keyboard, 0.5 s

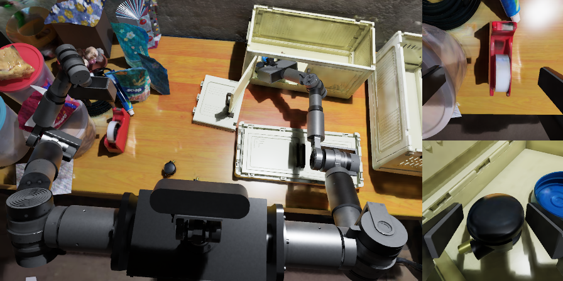R 240 1186 812, -51 60 62, 84 18 51, 56. L -387 1028 530, 1 100 -1, 100 -1 -8, 80. Camera 1236, 2 93 35, 100 -2 0

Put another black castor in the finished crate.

R> d15 r36 s11 i1 e13 j2 x1
